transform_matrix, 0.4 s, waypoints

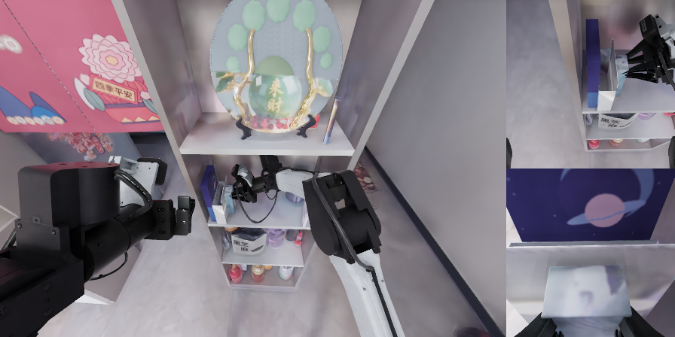R 478 120 122, -1 92 -40, 100 1 1, 34. L 269 203 331, 81 0 -58, 0 -100 0, 97. Camera 53 5 630, 74 6 -67, 6 -100 -3
right matrix: -0.015 1.000 -0.006 0.478 0.399 0.011 0.917 0.120 0.917 0.011 -0.399 0.122; gripper: 0.034
left matrix: 0.580 -0.002 0.815 0.269 -0.001 -1.000 -0.001 0.203 0.815 -0.001 -0.580 0.331; gripper: 0.097

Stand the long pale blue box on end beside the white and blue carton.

right matrix: 0.001 1.000 -0.001 0.479 0.416 0.001 0.909 0.135 0.909 -0.001 -0.416 0.118; gripper: 0.024
left matrix: 0.580 -0.003 0.815 0.269 -0.002 -1.000 -0.002 0.203 0.815 -0.001 -0.580 0.331; gripper: 0.098
